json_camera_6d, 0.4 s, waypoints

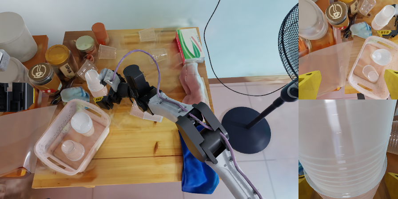R -189 -39 873, -93 -5 37, 23 -86 46, 87. L -340 -12 547, 1 -4 100, 100 3 -1, 82. Camera 795, 0 -43 -90
{"right": {"position": [-0.189, -0.039, 0.873], "rotation": [-0.299, -0.508, -0.808, 0.226, -0.860, 0.457], "gripper": 0.087}, "left": {"position": [-0.340, -0.012, 0.547], "rotation": [0.033, -0.999, -0.043, 0.999, 0.033, -0.006], "gripper": 0.082}}

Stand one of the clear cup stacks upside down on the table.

{"right": {"position": [-0.189, -0.058, 0.828], "rotation": [-0.287, -0.512, -0.810, 0.219, -0.858, 0.465], "gripper": 0.088}, "left": {"position": [-0.340, -0.012, 0.547], "rotation": [0.033, -0.999, -0.042, 0.999, 0.033, -0.006], "gripper": 0.082}}
